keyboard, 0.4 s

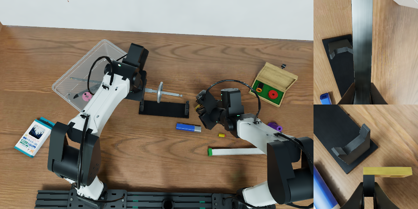R 188 874 356, -45 77 45, 72 1 70, 10. L -53 769 404, 11 94 32, 17 -34 93, 14. Camera 933, 1 91 41, 100 -2 0

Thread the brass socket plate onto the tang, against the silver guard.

R> a4 r35 s15 i6 q14 l5 x10 L> x14
